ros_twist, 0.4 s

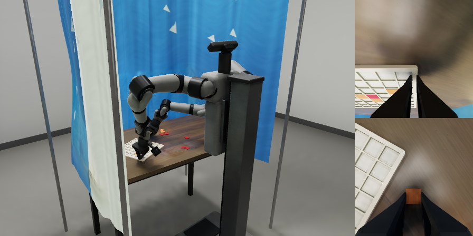R 493 115 12, 30 37 -88, 77 -63 0, 24. L 276 313 17, 24 9 -97, -35 94 0, 7. Camera -852 983 719, 72 -60 -34, -64 -77 0

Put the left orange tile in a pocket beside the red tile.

right_twist: {linear: {x: -0.002, y: 0.000, z: 0.036}, angular: {x: -0.01, y: 0.00, z: 0.01}}
right_gripper: {position: 0.018}
left_twist: {linear: {x: 0.000, y: 0.000, z: 0.000}, angular: {x: 0.00, y: 0.00, z: 0.00}}
left_gripper: {position: 0.002}
